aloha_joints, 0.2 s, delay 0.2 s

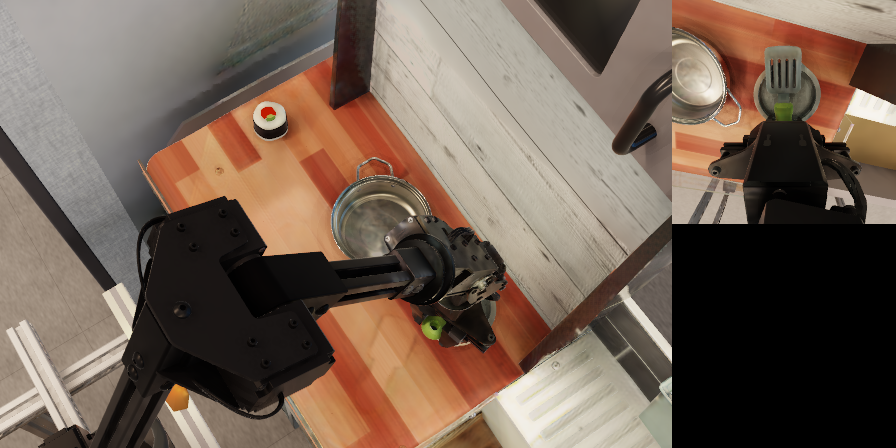R joints 1 27 25 3 39 -17, 307 5 52, -2 1 -100, 27 -96 -1, 22. Camera 115 -129 848, 19 31 -93, 85 -52 0
[0.013, 0.465, 0.444, 0.052, 0.677, -0.290, 0.43]

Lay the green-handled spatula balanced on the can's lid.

[0.018, 0.472, 0.440, 0.028, 0.661, -0.284, 0.18]
